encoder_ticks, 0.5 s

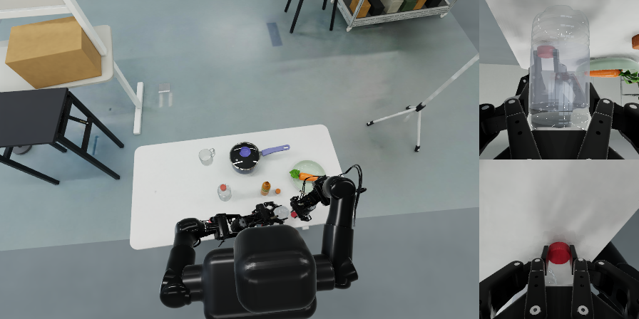R joints 93 -17 -76 86 -128 -22 10, 254 -256 24, -12 25 -96, -90 -43 0, 30. L joints -45 -7 4 -72 125 -2 9, 257 -185 82, 23 -85 -47, 97 26 0, 64. Camera 46 40 1272, 40 -3 -92, -9 -100 -1
3106,1851,1179,3024,589,1800,2163,30,1531,1974,2097,1234,3472,2020,2147,64

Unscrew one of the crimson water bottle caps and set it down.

3079,1858,1182,3006,594,1802,2152,0,1531,1974,2097,1234,3472,2020,2147,23
